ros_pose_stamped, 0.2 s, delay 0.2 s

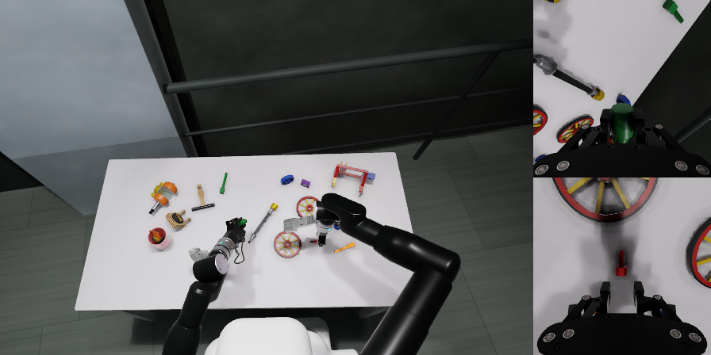R 422 -215 60, 0 -2 -100, 100 -9 1, 24. L 461 67 140, 72 -29 -63, 69 42 60, 20. Camera 50 -2 1277, 46 -3 -89, -6 -100 0
right_pose: {position: {x: 0.4215, y: -0.2155, z: 0.0600}, orientation: {x: 0.739, y: 0.674, z: -0.004, w: 0.007}}
right_gripper: {position: 0.0238}
left_pose: {position: {x: 0.4611, y: 0.0666, z: 0.1403}, orientation: {x: 0.531, y: 0.730, z: 0.104, w: 0.418}}
left_gripper: {position: 0.0204}

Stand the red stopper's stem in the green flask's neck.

right_pose: {position: {x: 0.4192, y: -0.2233, z: 0.0537}, orientation: {x: 0.741, y: 0.671, z: 0.019, w: -0.012}}
right_gripper: {position: 0.0240}
left_pose: {position: {x: 0.4572, y: 0.0755, z: 0.1429}, orientation: {x: 0.486, y: 0.766, z: 0.089, w: 0.411}}
left_gripper: {position: 0.0040}
